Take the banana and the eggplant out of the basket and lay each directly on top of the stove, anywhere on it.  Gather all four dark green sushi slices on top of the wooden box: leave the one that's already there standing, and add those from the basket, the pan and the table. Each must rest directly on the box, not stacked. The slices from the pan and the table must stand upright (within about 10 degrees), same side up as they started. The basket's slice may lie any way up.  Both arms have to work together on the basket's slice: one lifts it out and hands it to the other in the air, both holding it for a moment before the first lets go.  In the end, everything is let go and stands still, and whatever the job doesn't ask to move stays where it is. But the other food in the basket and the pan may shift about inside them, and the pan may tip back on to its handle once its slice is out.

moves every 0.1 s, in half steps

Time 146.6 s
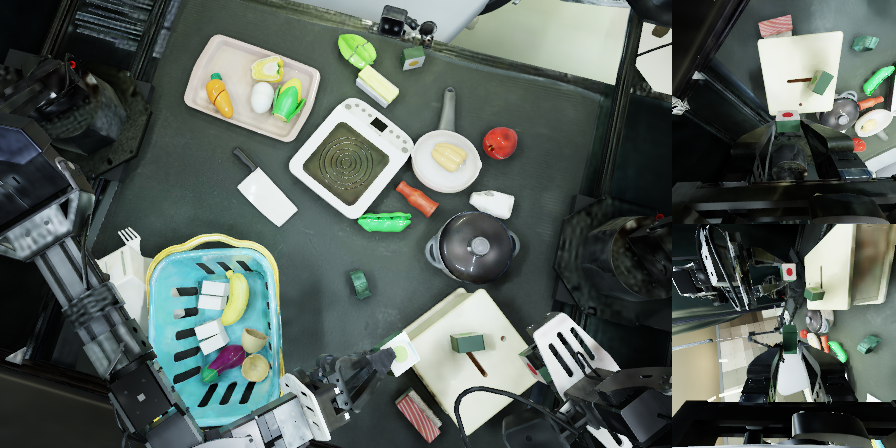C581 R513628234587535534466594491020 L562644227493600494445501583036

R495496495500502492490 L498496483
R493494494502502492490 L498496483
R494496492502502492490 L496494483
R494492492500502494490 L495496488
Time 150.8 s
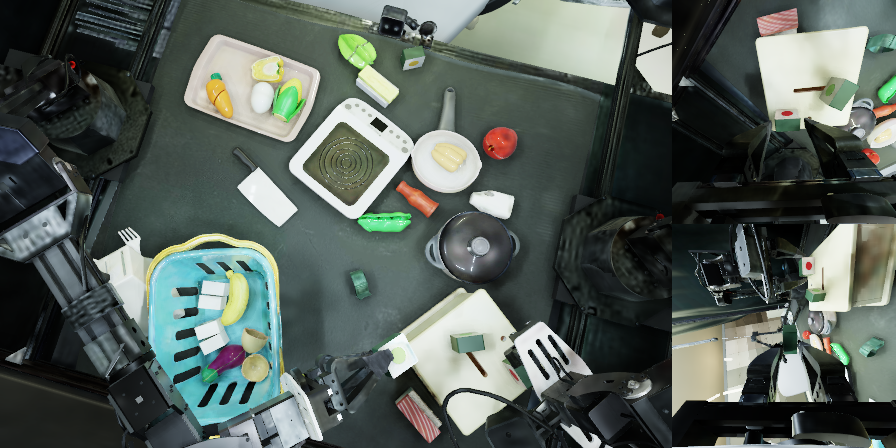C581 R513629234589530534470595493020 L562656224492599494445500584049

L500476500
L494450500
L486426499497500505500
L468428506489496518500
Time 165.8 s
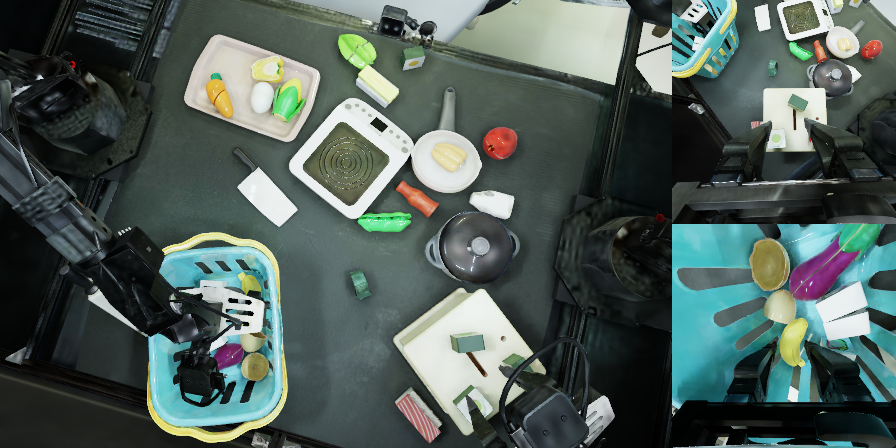C581 R462684246523597498403523511041 L544643224464581546579501561049

R492508500 L494474575494506499500
R491508502 L493482577492508498500
R491506502 L493486577490508498500
R491506502 L493490577490508498500
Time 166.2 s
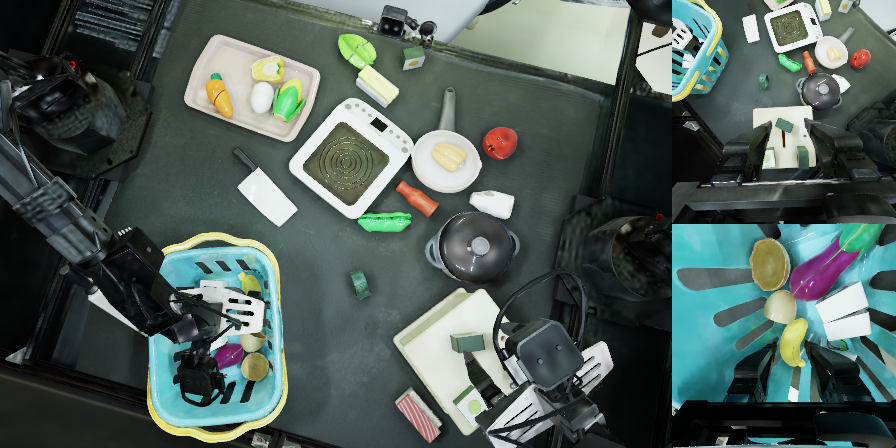C581 R462684246523597498403523511041 L543640238468584544582502557049

R492506500 L491492576490508498500
R492506500503500503476 L493496577492508498500
R492506500501500502476 L491496578492508498500
R494502500501500502485 L491498578492506498500
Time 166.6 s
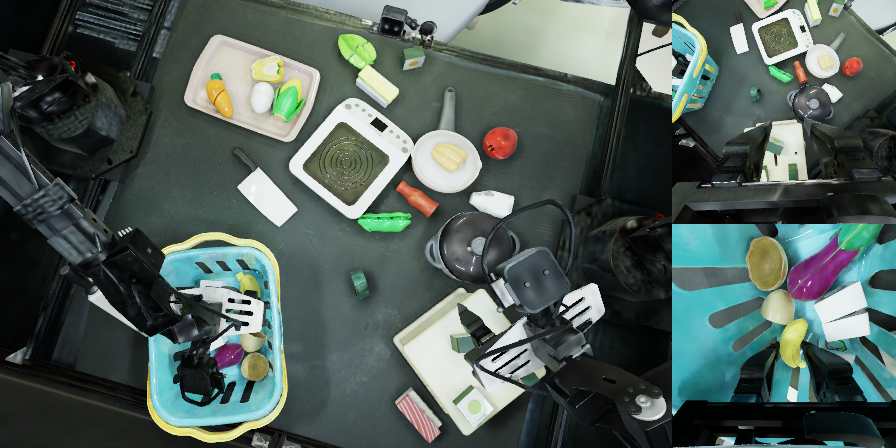C581 R462684246522597498403522511031 L542640252471586542585502553049

R494502500501500502487 L490498580492508498500
R494502499500500502487 L494500556494506499500
R494502499500500502487 L494500556494506499500
R496502499 L491500562494504499500
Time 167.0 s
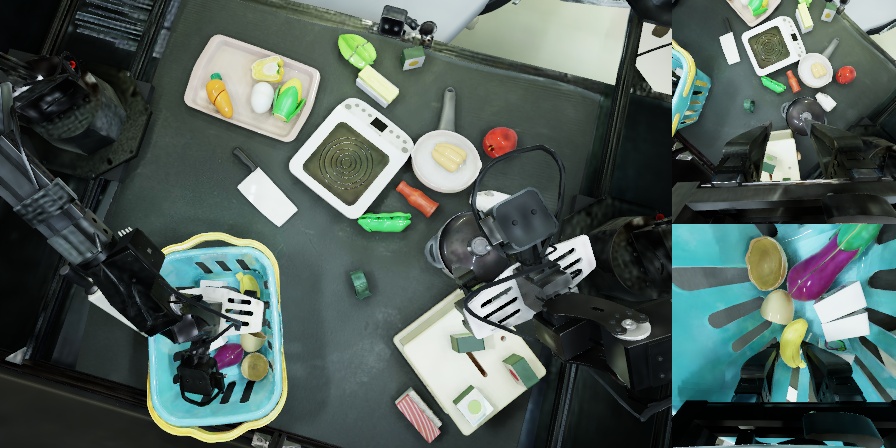C581 R461684246522598498403522511030 L541640263474588540587502550049

R494502500 L493500554494504499500
R494502500 L491502560494506500500
R494502500 L490504564492506498500
R496502499 L491502553494506500500
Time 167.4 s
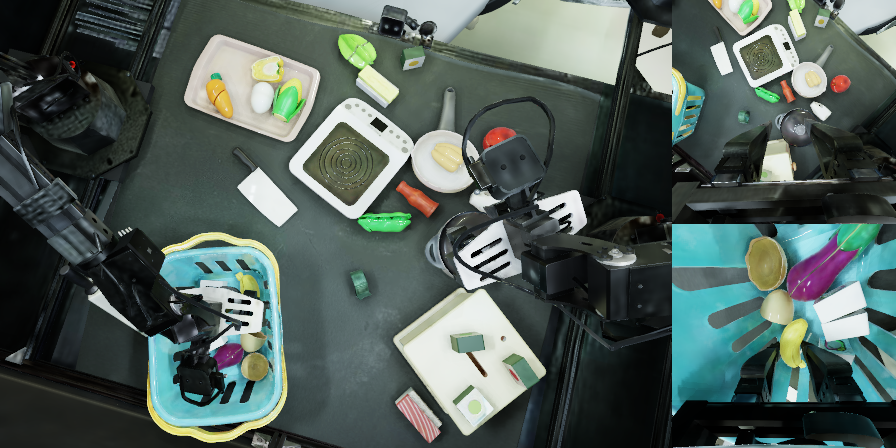C581 R461684246522598498403522511030 L540640275478590538589502546049

R496502499 L490506557494506500500
R496502501 L487506563494504500500
R496502501 L489506553496504499500
R496502501 L487506559494508500500
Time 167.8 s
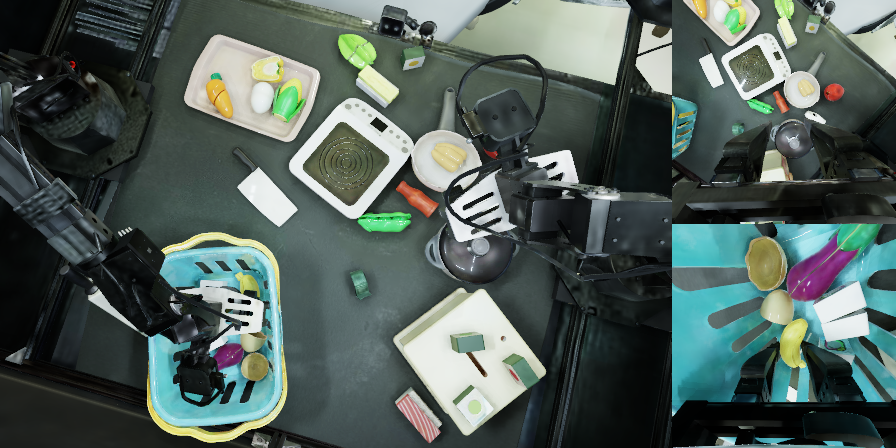C581 R461684246522598498403522511030 L540642285481591536590502543049

R496502501 L482508564494506500500
R496502501 L482504555495506503500
R496502501 L482506557495506503500
R496502501 L478510563493504502500
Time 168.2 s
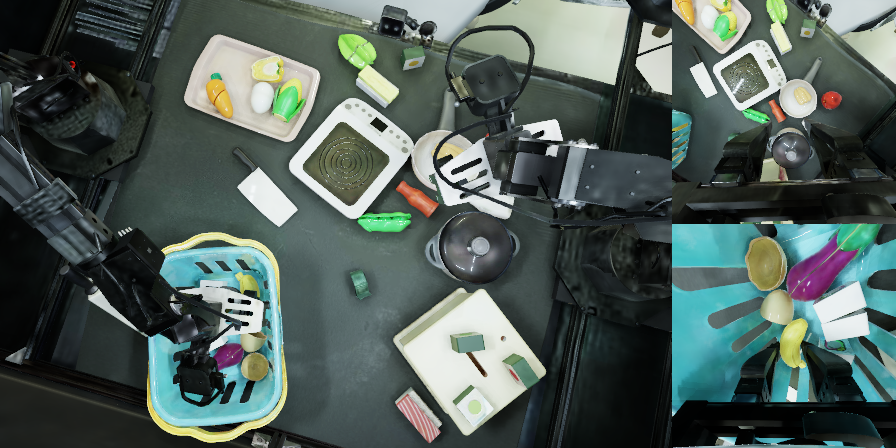C581 R461684246522598498403522511030 L539646295484593533591501541049

R496502501 L481506553495504503500
R496502501 L483508560495506503500
R496502501 L480512565495506503500
R496502501 L481508553497506503500
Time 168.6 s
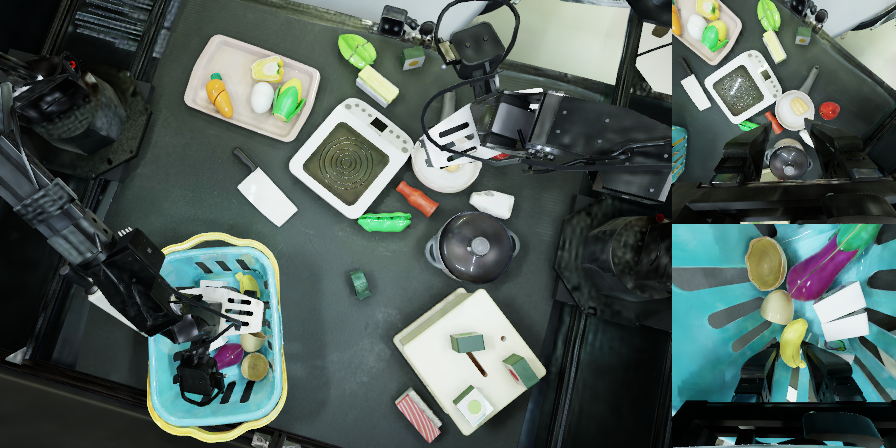C581 R461684246522598498403522511030 L539649305487594531593501537049

R496502501 L483510560495506503500
R496502499 L480514565495504503500
R496502501 L482510555497504503500
R496502501 L483510560497506503500
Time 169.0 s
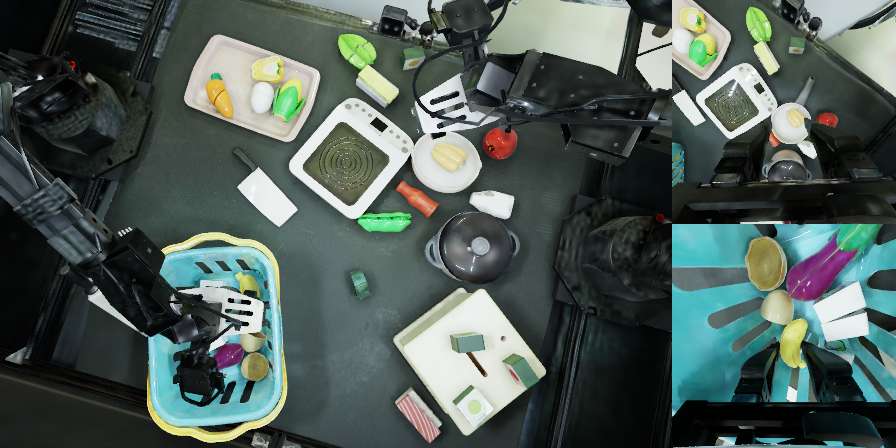C581 R461684246522598498403522511030 L538653315489595528594500534049

R496502501 L479514567495506503500
R496502501 L482510555497506503500
R496502501 L483510562497506503500
R496502501 L479512567497504503500
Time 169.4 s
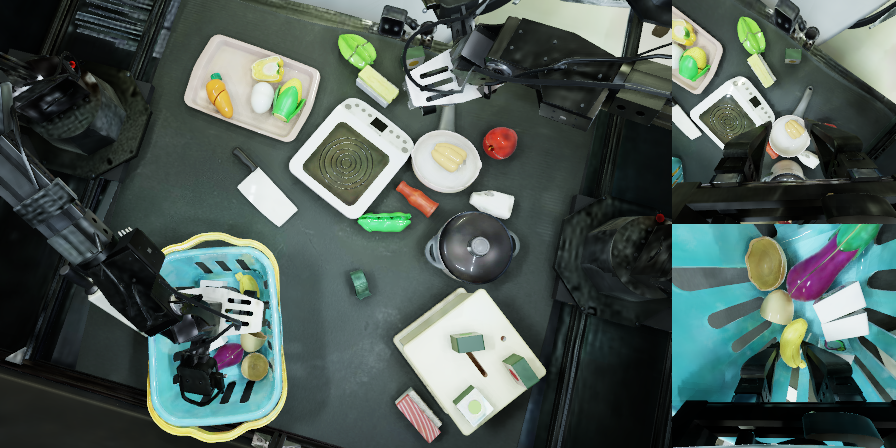C581 R461684246522598498403522511030 L536658324492596526595500531049

R496502501 L482508557497504503500
R496502501 L485508562497506503500
R496502501 L479510567497506503500
R496502501 L482508557499506504500
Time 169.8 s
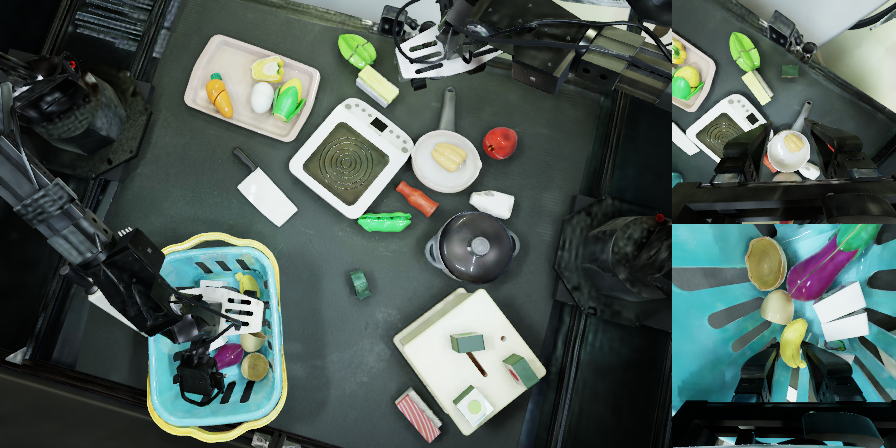C581 R461684246522598498403522511030 L535662335494597523596499527049

L487506552499506504500
L484502548499504504500
R496502501 L485500546
R496502501 L486498542499502504500
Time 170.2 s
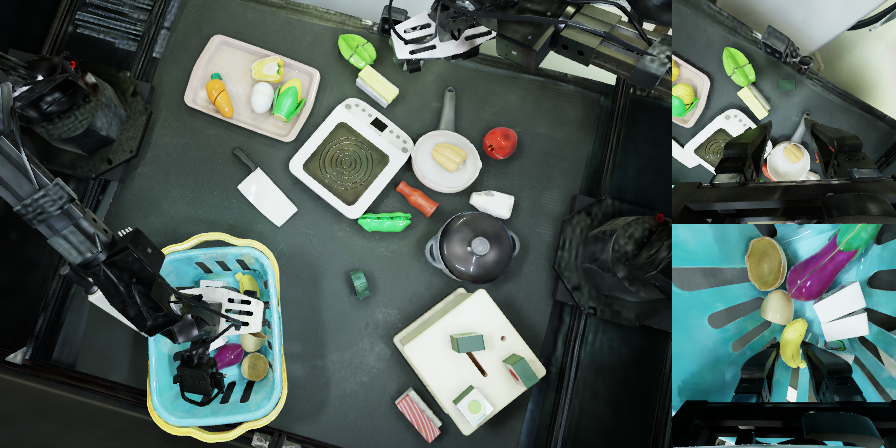C581 R461684246522598498403522511030 L535666342496598521597499525049

R496502501 L485494533
R496502501 L487490528
R496502501 L485488525502502507500
R496502501 L486488523502502507500
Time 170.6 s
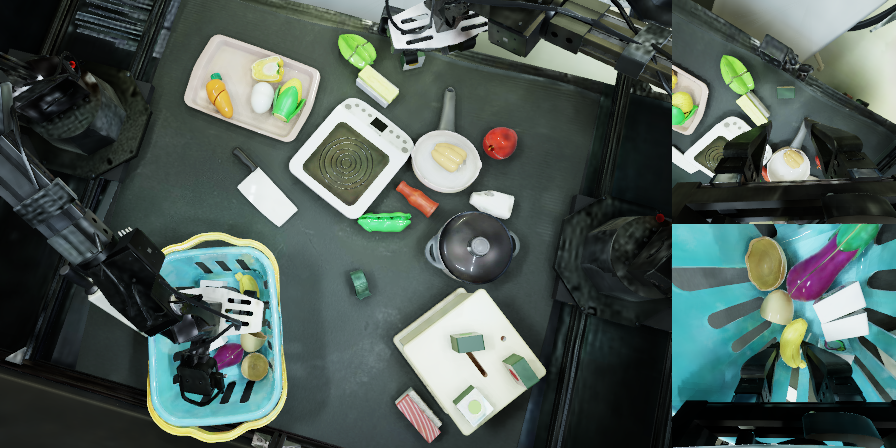C581 R461684246522598498403522511030 L534667345496598520597499524049

R496502501 L488490524
L488488522501502504500
R496502501 L488488522
R496502501 L487484519
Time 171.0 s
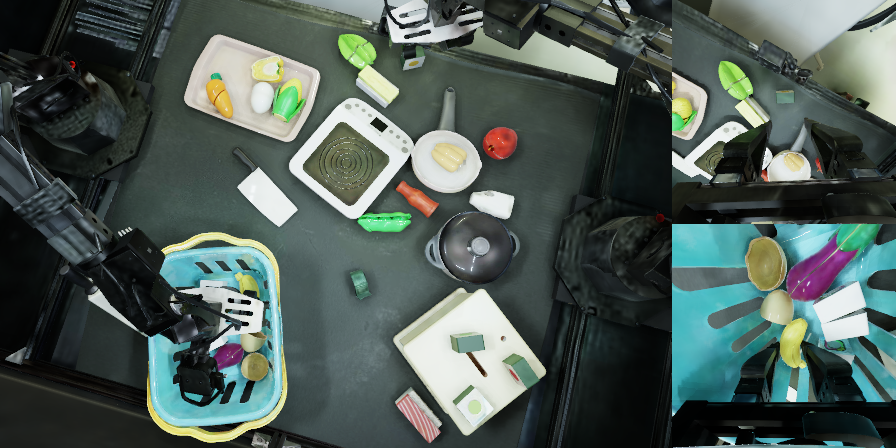C581 R461684246522598498403522511030 L534668348497598519597499523049

R496502501 L486484513503500505500
R496502501 L487482509503500505500
R496502501 L487482509502500507500
R496502501 L487480509504498507500
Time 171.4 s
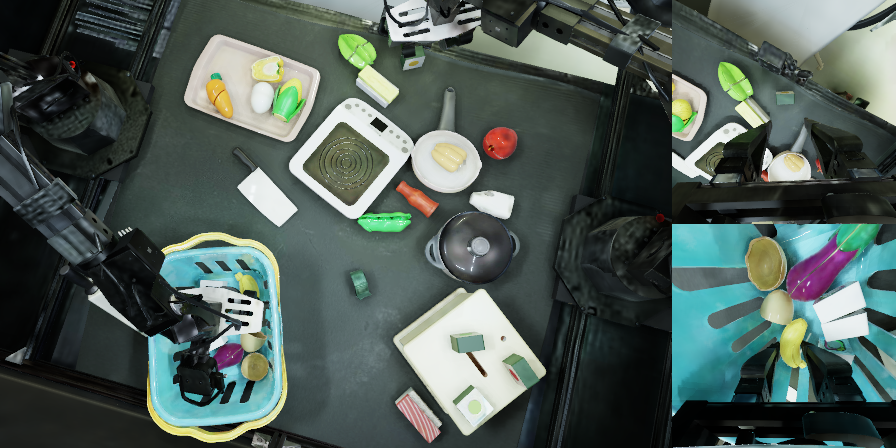C581 R461684246522598498403522511030 L534668348497598518597499523049

R496502501 L489482510504500507500
R496502501 L492484506
R496502501 L495486505
R496502501 L497488503
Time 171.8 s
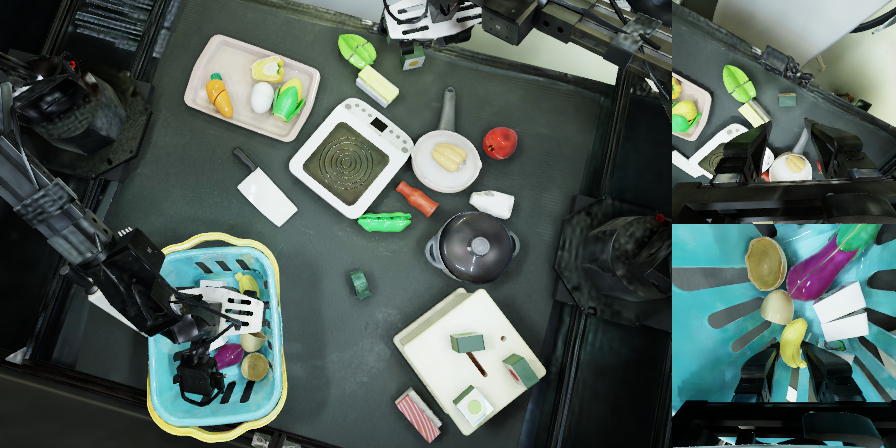C581 R461684246522598498403522511030 L533668349495598519597500523049

R496502501 L498490501
R496502501 L498490501
R496502501 L500496502
R496502501 L500498500
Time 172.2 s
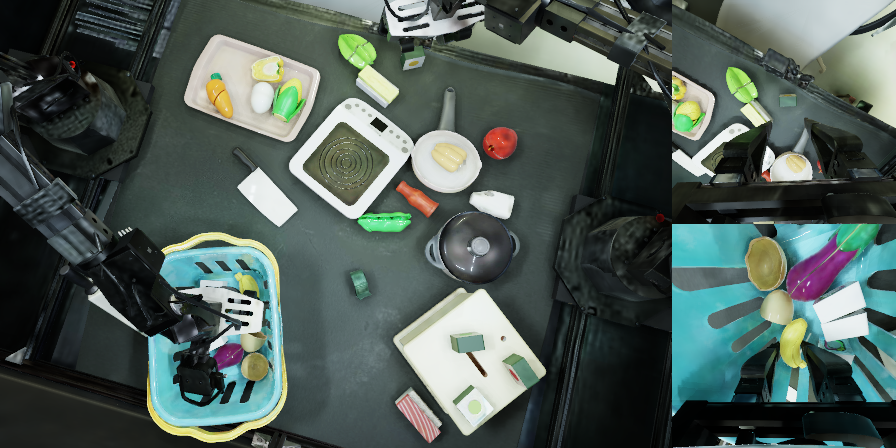C581 R461684246522598498403522511030 L533666349494598520597501523049

R496502501
R496502501
R496502501
R496502501
R496490499 L500506502
R496476499 L501512504
R498448493 L500524508
R503420486 L501536511
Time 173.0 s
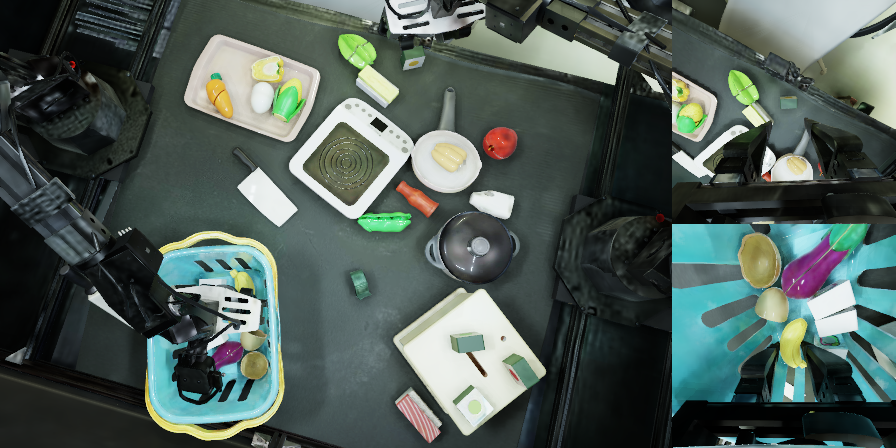C581 R460682247519598501402519511030 L532667350493597521597502523049

R511410480495500495490 L502540509
R512402476493502494490 L502546507497502495500
R510394476493502494490 L502548507495502495500
R509386473493502494490 L502550509
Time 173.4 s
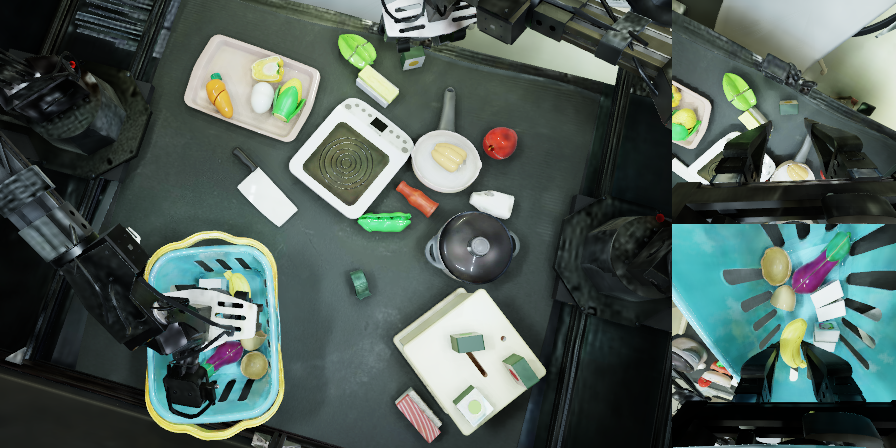C581 R460670246519598502402518511030 L532672352494598521598502522049

R508414477493502494490 L502538509
R511416488493504494490 L500532506
R515404498493506494490 L500534506
R520390503491506494490 L500536506
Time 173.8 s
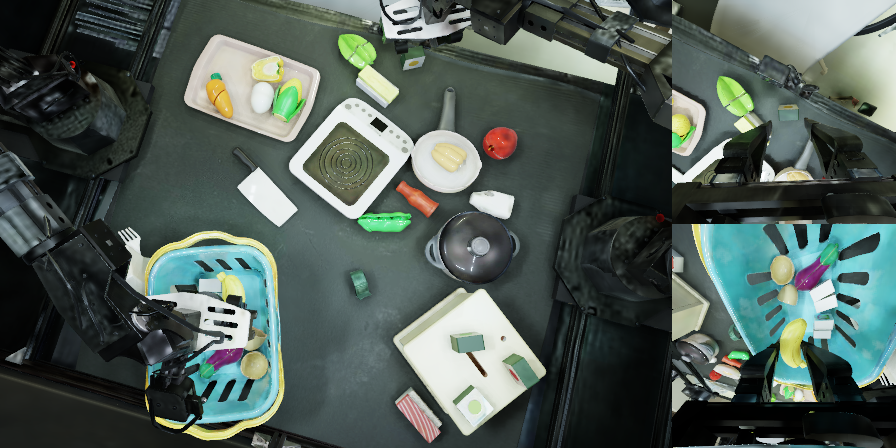C581 R461659245519598502403518514030 L532676354494598521598502521049

R527394517491506494490 L500538506
R535402533493506494490 L501540504
R541418549493506494490 L501540504
R545432559493506494490 L501540502
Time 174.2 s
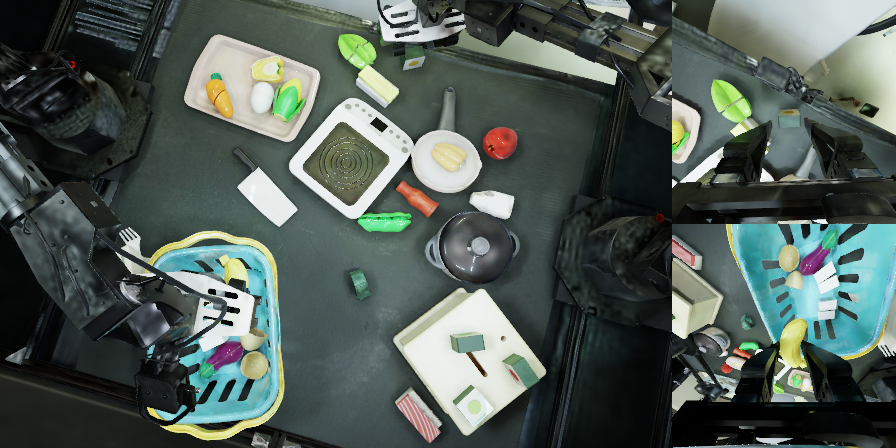C581 R465648252519598500404518519030 L531680355494598521598502521049

R546446563491506494490 L504538501
R543458568493506496490 L504534501
R540472570495506497490 L505528497
R540478570495506497490 L505522495
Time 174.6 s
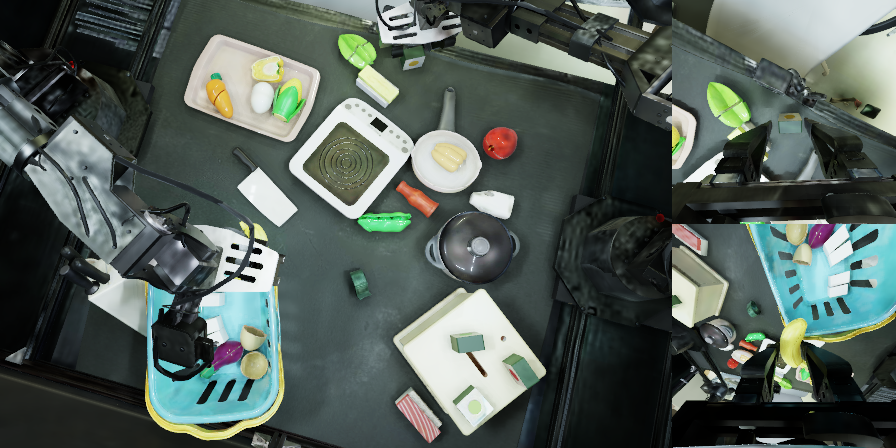C581 R472644263519598497405519524030 L531682356493598521598502521049

R540486570497506495490 L505520495
R540490570497506495490 L507520496
R538498569497506497490 L505518495
R538504569495506497490 L505514497
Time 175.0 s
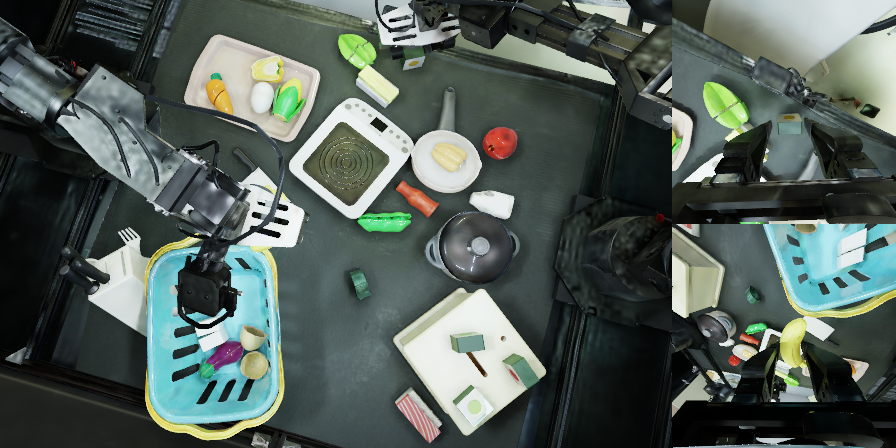C581 R478645275518598496406519529030 L531683355494598520598501521049

R538510569497506495490 L505510497
R537512567497508495490 L503508497
R537516565497508497490 L503504497500502500475
R537520565497506497490 L502502499500502500475
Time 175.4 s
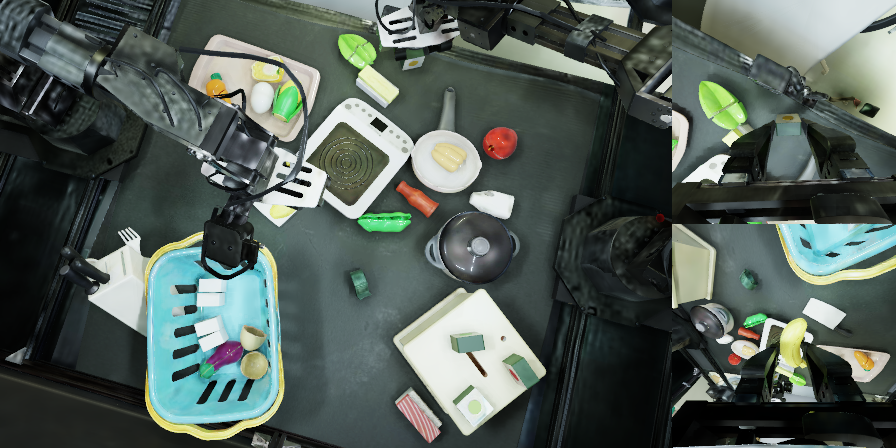C581 R484649286518598493408520535030 L532684355495598520598501521038

R536528564497506497490 L500500498500502500486
R534536562499506498490 L500498500500500500488
R533538560498506500490 L500498500500500500488
R532534555498506500490 L500500500500500500488
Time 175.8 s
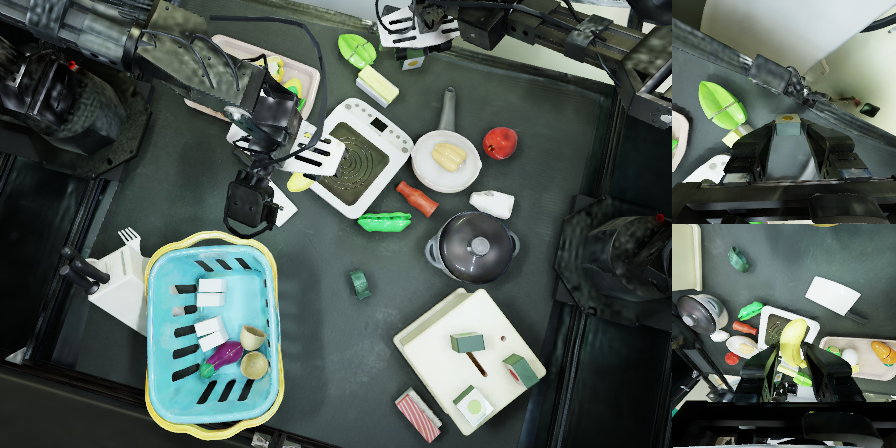C581 R490656297518598492410520540030 L532684355495598520598501521037

R525524539
R520520534499502498490
R518516529
R518516529498502500490
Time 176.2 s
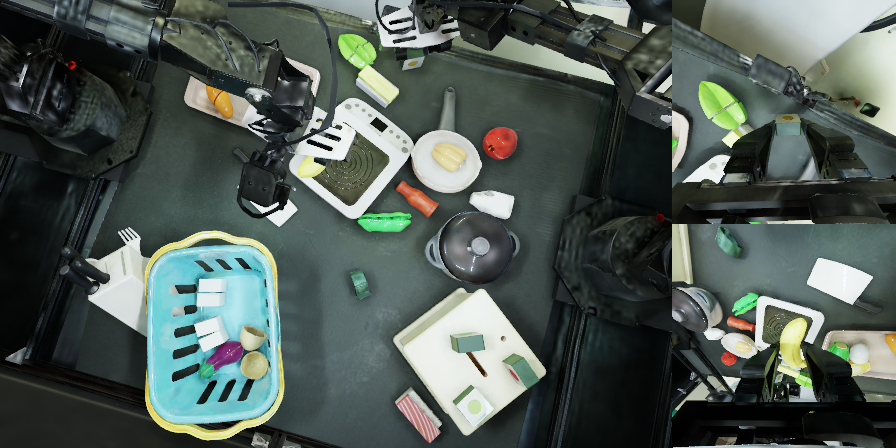C581 R493660302518598491412521542030 L532684355495598520598501521037

R514514526
R513508522
R511502513499500498490
R511502513
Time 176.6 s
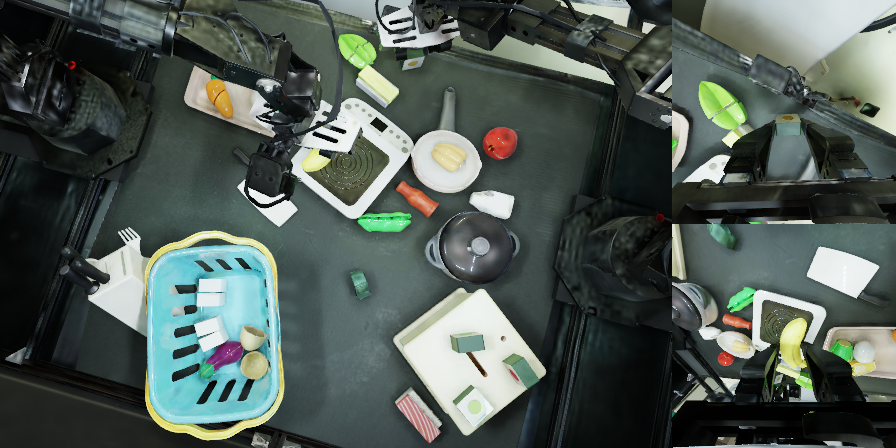C581 R494663305518598490412520543030 L532684355495598520598501521037

R511504513
R510504517500500498490
R508504516
R509504515500502500490
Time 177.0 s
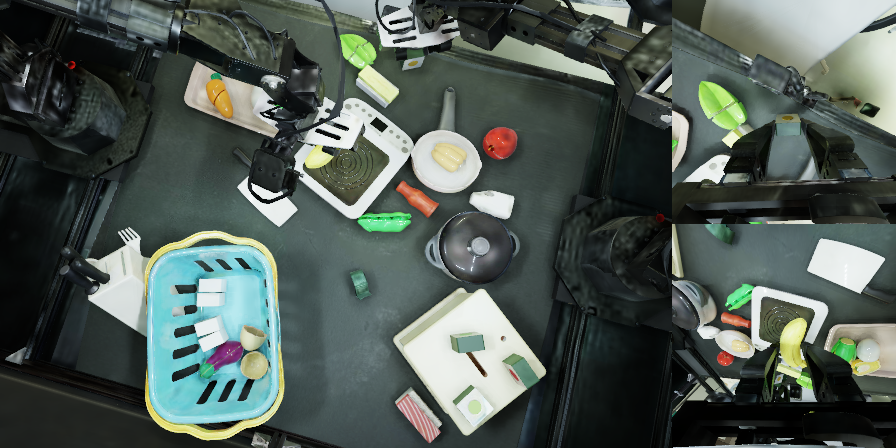C581 R495664307518598490412521544030 L532684355495598520598501521037

R507500512
R506496508
R507494506
R509490504
R507492504
R507492504
